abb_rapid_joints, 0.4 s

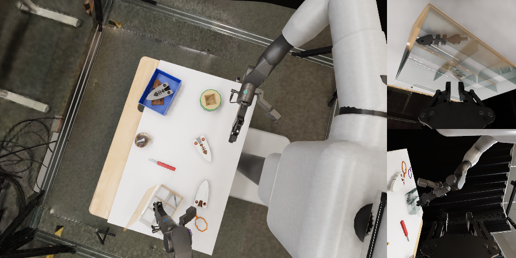R joints 60 74 -124 -106 -64 -18 -64, 196 -102 243, 10 99 11, 2 -12 99, 35. L joints -76 58 121 -104 52 6 -41, 424 269 53, 48 1 -88, -26 96 -13, 15. Camera 325 -62 927, 2 -6 -100, -97 -25 -1
T_ROB_R: MoveAbsJ [59.6,74.0,-123.6,-106.3,-63.7,-17.6,-64.5], vmax, fine, tool0;
T_ROB_R: g_MoveTo 35.3;
T_ROB_L: MoveAbsJ [-75.6,58.3,120.7,-103.7,51.6,5.9,-41.3], vmax, fine, tool0;
T_ROB_L: g_MoveTo 15.1;

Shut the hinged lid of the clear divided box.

T_ROB_R: g_MoveTo 36.3;
T_ROB_L: MoveAbsJ [-78.2,59.9,120.2,-106.6,51.0,4.0,-43.5], vmax, fine, tool0;
T_ROB_L: g_MoveTo 14.2;
